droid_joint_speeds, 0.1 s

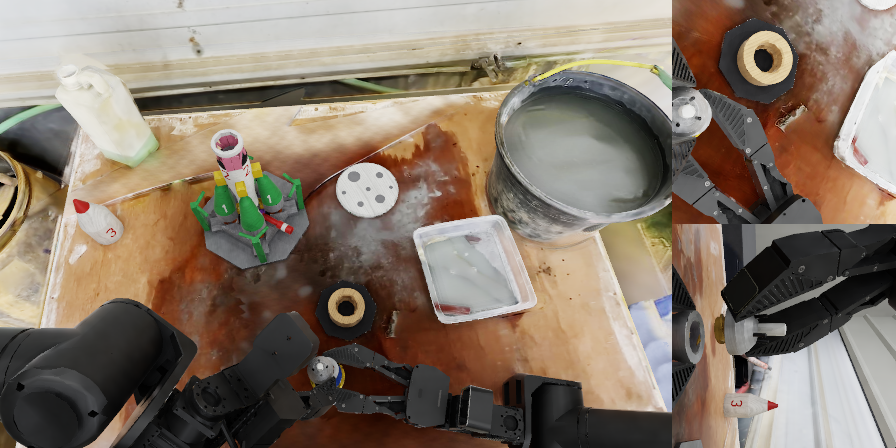R joints -29 -59 98 -102 -26 -48 -4, 244 3 82, 31 95 1, 95 -31 0, 35. L joints -83 56 -93 -150 125 40 60, 236 17 134, 28 -39 -88, -81 -58 0, 35. Camera 155 -5 761, 44 -3 -90, -7 -100 0

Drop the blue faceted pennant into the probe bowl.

[0.00, 0.00, 0.00, 0.00, 0.00, 0.00, 0.00, 1.00, 0.02, -0.09, -0.01, 0.08, -0.02, -0.01, 0.00, 1.00]
